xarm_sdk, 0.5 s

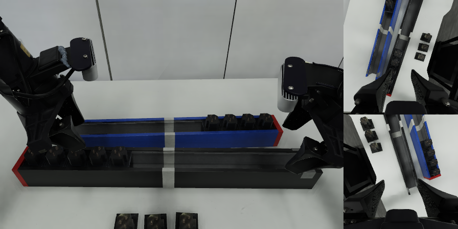R 262 -203 158, 16 25 -95, 95 -31 8, 82. L 278 148 173, 15 -28 -95, -96 -27 -8, 48. Camera 8 -5 435, 76 -1 -65, -1 -100 0
right.set_servo_cartesian([262.5, -202.6, 157.8, 175.2, -16.9, 73.3])
right.set_gripper_position(702)
left.set_servo_cartesian([278.0, 147.7, 173.0, -175.4, -18.3, -76.0])
left.set_gripper_position(412)

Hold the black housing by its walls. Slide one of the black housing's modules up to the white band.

right.set_servo_cartesian([301.6, -178.0, 100.6, 179.8, -16.4, 86.7])
right.set_gripper_position(696)
left.set_servo_cartesian([308.4, 105.0, 108.7, -180.2, -16.0, -88.9])
left.set_gripper_position(411)
